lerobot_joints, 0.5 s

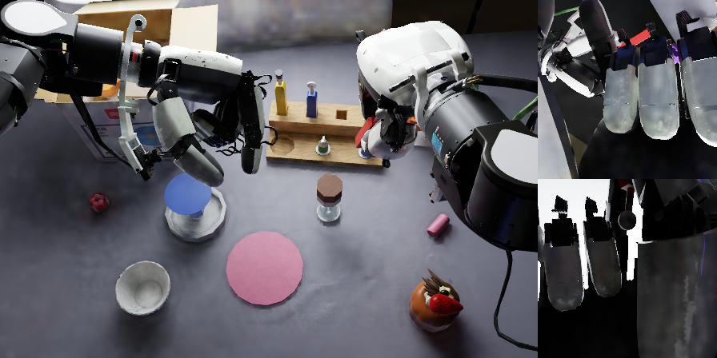R joints -7 -61 45 -74 -44 23, 476 -72 192, 10 65 -75, -98 -5 -18, 11, tips 40 89 65, 43 52 70, 22 73 5, 37 71 -9, 48 71 -25. L joints 15 -88 127 99 -79 -87, 421 72 200, -80 -55 23, 47 -82 -34, 23, tips 45 -95 69, 44 -46 72, 22 -72 11, 34 -72 -3, 47 -70 -18. Camera 136 -7 712, 47 7 -88, 1 -100 -8
{"right_j1.pos": -6.5, "right_j2.pos": -60.7, "right_j3.pos": 45.1, "right_j4.pos": -74.4, "right_j5.pos": -43.7, "right_j6.pos": 22.7, "right_grip.pos": 12, "right_thumb_x.pos": 40.4, "right_thumb_y.pos": 89.1, "right_thumb_z.pos": 65.4, "right_index_x.pos": 42.6, "right_index_y.pos": 51.9, "right_index_z.pos": 70.2, "right_middle_x.pos": 22.1, "right_middle_y.pos": 73.5, "right_middle_z.pos": 4.7, "right_ring_x.pos": 36.7, "right_ring_y.pos": 71.4, "right_ring_z.pos": -9.1, "right_little_x.pos": 48.3, "right_little_y.pos": 70.5, "right_little_z.pos": -25.3, "left_j1.pos": 15.5, "left_j2.pos": -88.2, "left_j3.pos": 126.6, "left_j4.pos": 98.9, "left_j5.pos": -78.9, "left_j6.pos": -87.4, "left_grip.pos": 25, "left_thumb_x.pos": 44.7, "left_thumb_y.pos": -95.4, "left_thumb_z.pos": 69.2, "left_index_x.pos": 44.1, "left_index_y.pos": -46.4, "left_index_z.pos": 71.7, "left_middle_x.pos": 21.9, "left_middle_y.pos": -72.3, "left_middle_z.pos": 10.9, "left_ring_x.pos": 34.4, "left_ring_y.pos": -71.7, "left_ring_z.pos": -3.3, "left_little_x.pos": 47.1, "left_little_y.pos": -70.1, "left_little_z.pos": -18.2}

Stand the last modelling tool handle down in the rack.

{"right_j1.pos": -8.2, "right_j2.pos": -71.4, "right_j3.pos": 61.0, "right_j4.pos": -68.4, "right_j5.pos": -44.3, "right_j6.pos": 17.1, "right_grip.pos": 1, "right_thumb_x.pos": 40.4, "right_thumb_y.pos": 89.2, "right_thumb_z.pos": 65.4, "right_index_x.pos": 42.6, "right_index_y.pos": 51.8, "right_index_z.pos": 70.3, "right_middle_x.pos": 22.1, "right_middle_y.pos": 73.5, "right_middle_z.pos": 4.7, "right_ring_x.pos": 36.7, "right_ring_y.pos": 71.4, "right_ring_z.pos": -9.1, "right_little_x.pos": 48.3, "right_little_y.pos": 70.5, "right_little_z.pos": -25.4, "left_j1.pos": 15.5, "left_j2.pos": -88.2, "left_j3.pos": 126.6, "left_j4.pos": 98.9, "left_j5.pos": -78.9, "left_j6.pos": -87.4, "left_grip.pos": 31, "left_thumb_x.pos": 44.8, "left_thumb_y.pos": -94.8, "left_thumb_z.pos": 69.0, "left_index_x.pos": 44.1, "left_index_y.pos": -46.6, "left_index_z.pos": 71.6, "left_middle_x.pos": 21.9, "left_middle_y.pos": -72.3, "left_middle_z.pos": 10.9, "left_ring_x.pos": 34.4, "left_ring_y.pos": -71.7, "left_ring_z.pos": -3.3, "left_little_x.pos": 47.0, "left_little_y.pos": -70.1, "left_little_z.pos": -18.2}
